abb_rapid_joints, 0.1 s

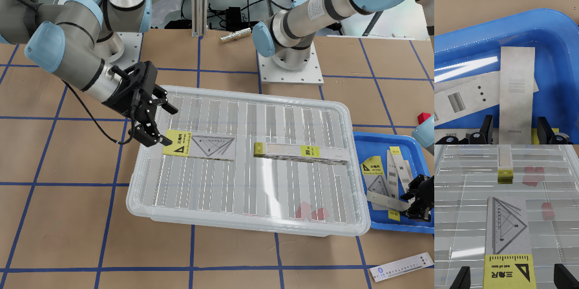R joints 91 -86 112 -122 -48 -82, 498 -58 250, 7 66 -75, 100 -9 0, 87. L joints -56 -127 -90 -53 91 -36, 622 642 21, -2 2 -100, 94 -35 -2, 51. Camera 870 7 830, -49 6 -87, 2 100 6
T_ROB_R: MoveAbsJ [90.6,-86.5,112.4,-121.8,-48.4,-81.9], vmax, fine, tool0;
T_ROB_R: g_MoveTo 87.4;
T_ROB_L: MoveAbsJ [-56.0,-127.1,-90.3,-52.5,91.4,-36.4], vmax, fine, tool0;
T_ROB_L: g_MoveTo 51.2;

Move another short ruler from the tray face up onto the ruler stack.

T_ROB_R: MoveAbsJ [90.2,-87.7,111.2,-119.4,-48.3,-82.4], vmax, fine, tool0;
T_ROB_R: g_MoveTo 87.8;
T_ROB_L: MoveAbsJ [-56.0,-127.2,-90.3,-52.4,91.4,-36.4], vmax, fine, tool0;
T_ROB_L: g_MoveTo 23.2;
